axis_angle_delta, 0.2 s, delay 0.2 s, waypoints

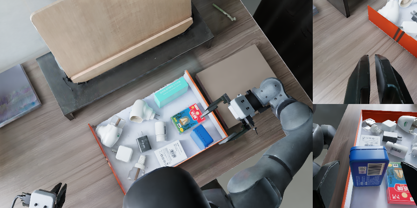R 164 -190 95, -8 95 -31, 100 8 -2, 75. L 204 210 114, 60 -56 -58, -68 -74 2, 7. Camera 90 13 975, 22 -11 -97, -46 -89 0

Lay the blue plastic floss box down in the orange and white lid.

right position: -0.1 1.2 -0.9; rotation: 0.69 0.16 0.70 0.8; gripper: 7.6
left position: 0.0 0.0 0.0; rotation: 0.81 -0.58 -0.12 0.2; gripper: 0.7
